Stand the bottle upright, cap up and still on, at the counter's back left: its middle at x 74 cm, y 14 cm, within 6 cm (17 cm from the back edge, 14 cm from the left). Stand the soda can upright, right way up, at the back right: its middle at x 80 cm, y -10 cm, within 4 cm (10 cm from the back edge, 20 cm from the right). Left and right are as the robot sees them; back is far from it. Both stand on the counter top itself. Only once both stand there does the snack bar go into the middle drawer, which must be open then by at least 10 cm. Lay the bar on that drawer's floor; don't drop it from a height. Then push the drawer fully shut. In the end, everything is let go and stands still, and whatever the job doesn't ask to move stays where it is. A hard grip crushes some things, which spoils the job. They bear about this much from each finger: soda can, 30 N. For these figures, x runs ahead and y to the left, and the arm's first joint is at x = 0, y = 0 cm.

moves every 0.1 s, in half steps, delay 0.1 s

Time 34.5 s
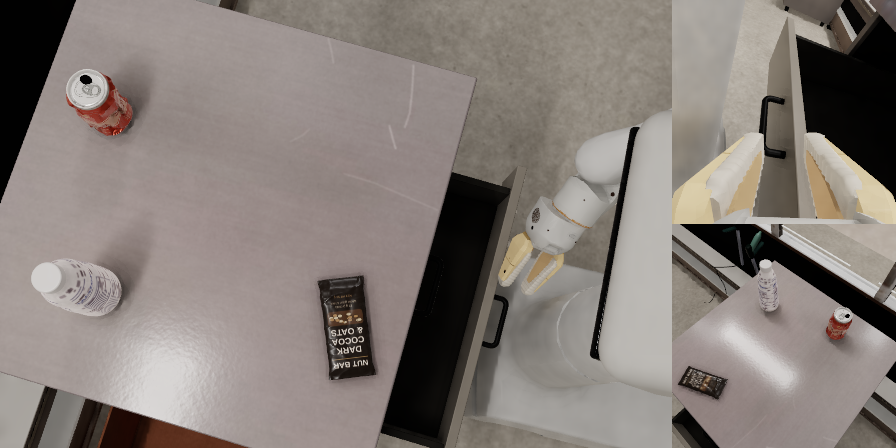C580 R573842283458552426590533472034e656727335

R459398553503500473507
R457394547505500477500
R459392540505502479507
R462390535506502481505
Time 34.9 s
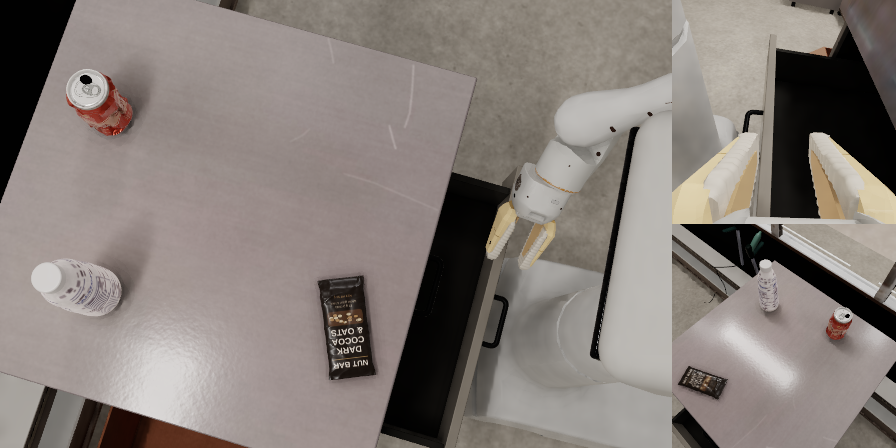C580 R566824291467558425594516471042e648709323

R463388528507504485510
R463386522509504488508
R467384514508506493512
R467382510509506495509
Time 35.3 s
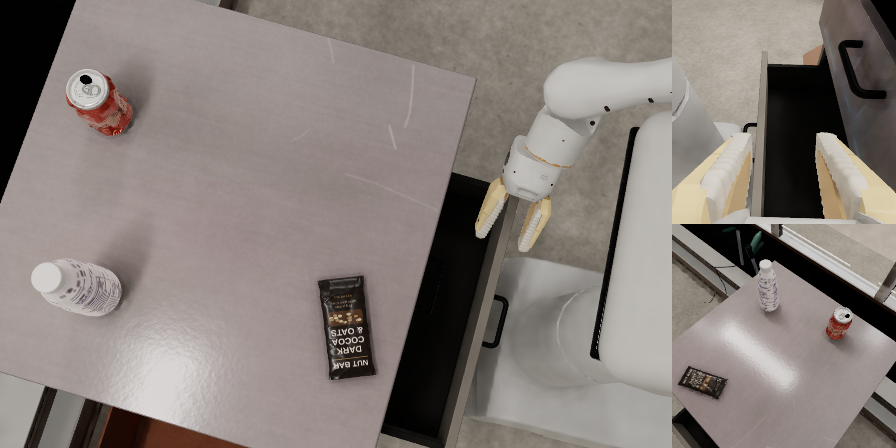C580 R558798295472564428595506468056e644695305

R470382506509506495513
R470382506509506497509
R470382504509506497513
R469382503509506497509
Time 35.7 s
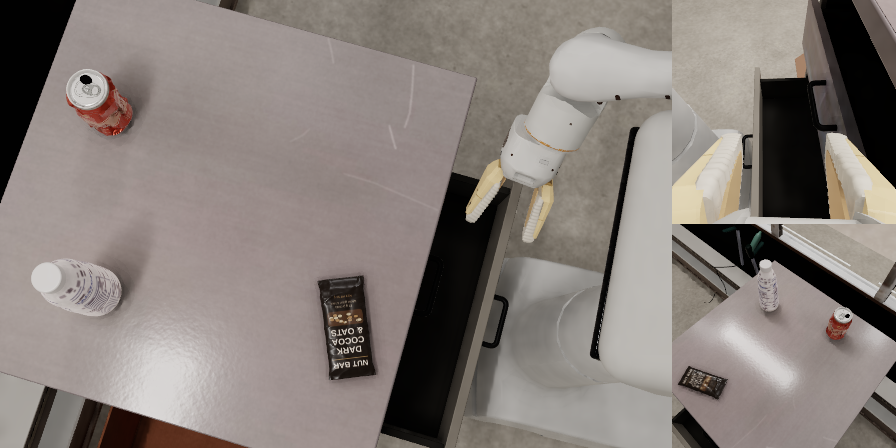C580 R553777296472568432594503465071e645690292

R468382501509506497513
R470384500507506495509
R475396501508504497511
R477408500508504497507
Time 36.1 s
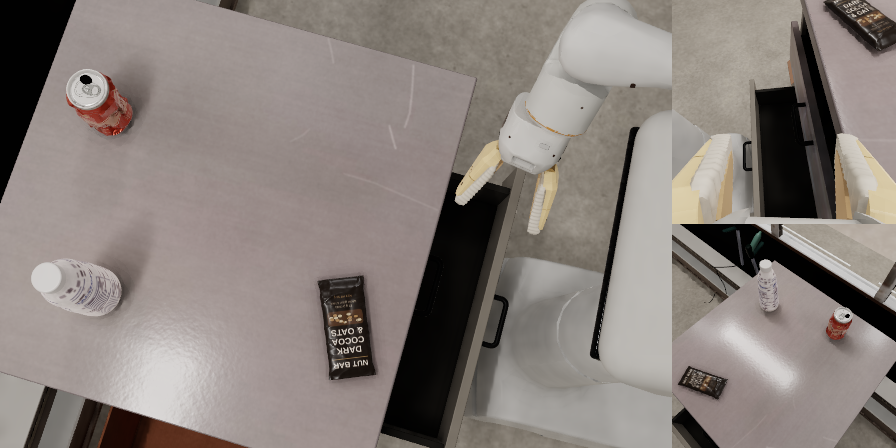C580 R547752297472572436592500460088e644687284

R481428500506504498507
R485444499
R494470500
R498488501
